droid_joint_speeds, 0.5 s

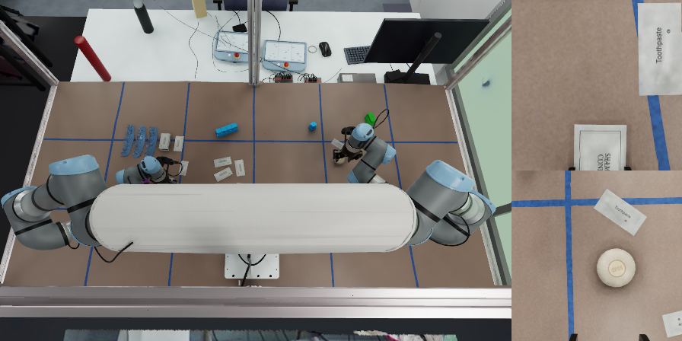R joints 51 -89 115 -83 123 51, 427 -459 140, 0 0 -100, -5 -100 0, 58. L joints -33 -84 -106 -122 -112 -57, 331 454 11, 0 0 -100, -19 -98 0, 46. Camera -160 4 1564, 35 -1 -94, -1 -100 1

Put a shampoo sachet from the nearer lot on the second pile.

[0.00, 0.00, 0.00, 0.00, 0.00, 0.00, 0.34, -0.06, 0.05, -0.15, 0.12, -0.04, 0.04, 0.73]
